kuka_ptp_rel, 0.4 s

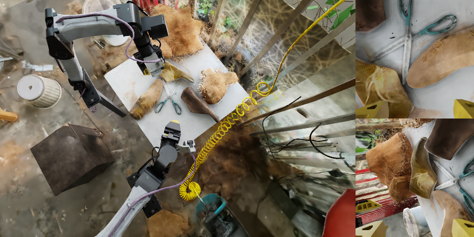R joints 23 56 31 -1 -17 82, 281 -139 196, 67 60 -43, -32 -28 -90, 50. L joints -21 108 106 -79 21 69, 335 117 203, -1 -38 -92, -100 3 -1, 50. Camera 236 -235 912, 10 16 -98, 85 -53 0

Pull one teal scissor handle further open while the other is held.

R: GRIP(50.4)
L: PTP_REL {A1 -2.02, A2 4.72, A3 3.29, A4 -0.18, A5 -3.97, A6 3.44}
L: GRIP(34.4)
